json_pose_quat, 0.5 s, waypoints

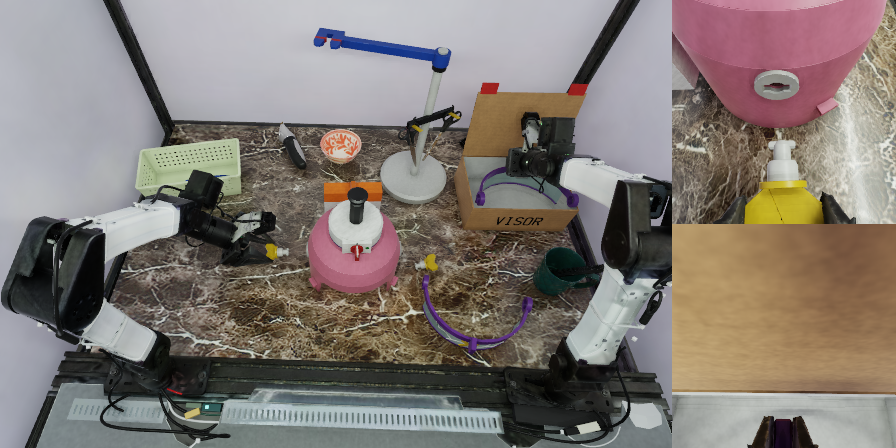R 528 -395 108, 73 1 -68, 1 -100 0, 10. L 248 199 95, 3 -78 -63, -100 -4 1, 42. Camera -198 36 863, 56 2 -83, 4 -100 0
{"right": {"position": [0.528, -0.395, 0.108], "rotation": [0.003, -0.916, -0.005, -0.400], "gripper": 0.010}, "left": {"position": [0.248, 0.199, 0.095], "rotation": [0.302, 0.654, -0.622, 0.307], "gripper": 0.042}}

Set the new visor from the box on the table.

{"right": {"position": [0.538, -0.394, 0.162], "rotation": [0.004, -0.905, -0.007, -0.426], "gripper": 0.000}, "left": {"gripper": 0.032}}
